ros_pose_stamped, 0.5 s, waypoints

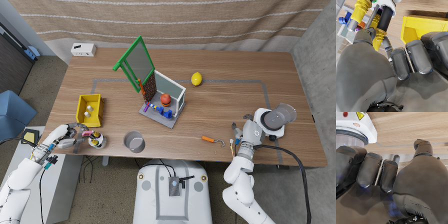R 447 -320 114, 58 -3 -82, -45 82 -35, 42, tips -58 -136 238, -55 -189 239, -26 -143 137, -5 -145 133, 14 -152 126. L 383 395 116, 16 -75 -65, 95 28 -9, 17, tips -56 156 215, -58 184 217, -29 154 120, -8 155 117, 11 162 110. Camera 146 2 863, 42 2 -91, 2 -100 -2
right_pose: {position: {x: 0.4473, y: -0.3204, z: 0.1144}, orientation: {x: -0.280, y: 0.911, z: -0.106, w: 0.283}}
right_gripper: {position: 0.0419}
right_thumb: {thumb_x: -0.0580, thumb_y: -0.1360, thumb_z: 0.2377}
right_index: {index_x: -0.0549, index_y: -0.1885, index_z: 0.2385}
right_middle: {middle_x: -0.0257, middle_y: -0.1435, middle_z: 0.1375}
right_ring: {ring_x: -0.0049, ring_y: -0.1454, ring_z: 0.1335}
right_little: {little_x: 0.0144, little_y: -0.1520, little_z: 0.1256}
left_pose: {position: {x: 0.3829, y: 0.3948, z: 0.1158}, orientation: {x: 0.527, y: 0.738, z: -0.283, w: 0.312}}
left_gripper: {position: 0.0171}
left_thumb: {thumb_x: -0.0563, thumb_y: 0.1561, thumb_z: 0.2147}
left_index: {index_x: -0.0575, index_y: 0.1838, index_z: 0.2169}
left_middle: {middle_x: -0.0291, middle_y: 0.1538, middle_z: 0.1203}
left_ring: {ring_x: -0.0081, ring_y: 0.1553, ring_z: 0.1174}
left_little: {little_x: 0.0115, little_y: 0.1615, little_z: 0.1099}

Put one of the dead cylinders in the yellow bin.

right_pose: {position: {x: 0.4241, y: -0.3860, z: 0.1047}, orientation: {x: -0.189, y: 0.925, z: -0.146, w: 0.296}}
right_gripper: {position: 0.0447}
right_thumb: {thumb_x: -0.0578, thumb_y: -0.1364, thumb_z: 0.2377}
right_index: {index_x: -0.0548, index_y: -0.1881, index_z: 0.2385}
right_little: {little_x: 0.0144, little_y: -0.1521, little_z: 0.1255}
left_pose: {position: {x: 0.3895, y: 0.3961, z: 0.1326}, orientation: {x: 0.512, y: 0.746, z: -0.314, w: 0.287}}
left_gripper: {position: 0.0090}
left_thumb: {thumb_x: -0.0563, thumb_y: 0.1559, thumb_z: 0.2148}
left_index: {index_x: -0.0574, index_y: 0.1836, index_z: 0.2168}
left_middle: {middle_x: -0.0290, middle_y: 0.1537, middle_z: 0.1204}
